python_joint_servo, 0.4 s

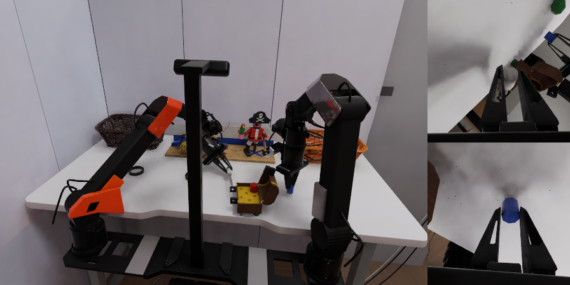R joints 20 96 -57 49 -2 -30, 213 -260 38, 1 -3 -100, 75 -66 3, 21. L joints -36 141 -116 54 -52 -39, 297 -51 33, -41 -71 -58, 17 -68 71, 15. Camera -556 -117 520, 90 13 -41, 14 -99 1
right.servo_j([0.342, 1.677, -0.990, 0.855, -0.032, -0.520])
right.gripper.move(0.021)
left.servo_j([-0.637, 2.469, -2.030, 0.940, -0.914, -0.681])
left.gripper.move(0.015)

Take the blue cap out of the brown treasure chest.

right.servo_j([0.341, 1.690, -0.944, 0.794, -0.033, -0.520])
right.gripper.move(0.000)
left.gripper.move(0.000)
